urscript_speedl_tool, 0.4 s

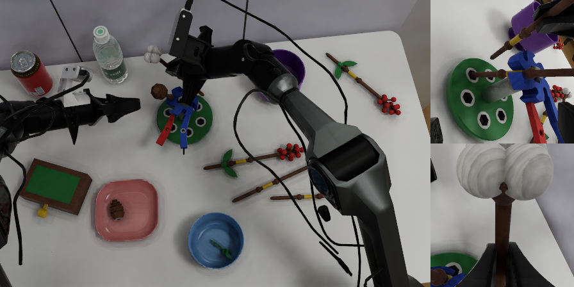R -87 868 491, -68 67 29, 26 -15 96, 7. L -187 903 429, 82 44 36, 56 -75 -36, 85. Camera 1018, 0 94 35, 100 0 0

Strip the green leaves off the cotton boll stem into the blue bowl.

speedl(in_tool([0.000, 0.001, -0.009, -0.01, 0.07, 0.01]), a=5) # right
rq_move(255) # right
speedl(in_tool([-0.002, -0.002, 0.002, 0.00, -0.01, -0.01]), a=5) # left
rq_move(51) # left
